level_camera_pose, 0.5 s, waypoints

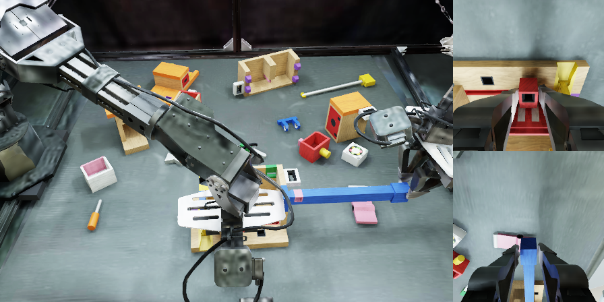R 283 500 425, -22 98 -1, 6 0 -100, 21. L -8 544 381, -1 97 26, -100 0 -5, 20. Camera 586, -2 70 72, 100 3 0
R571625356478598499506500400021 L498636345499597526400500495020

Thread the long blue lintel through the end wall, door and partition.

R570626356480598499506501400000 L498636345499597526400500495000
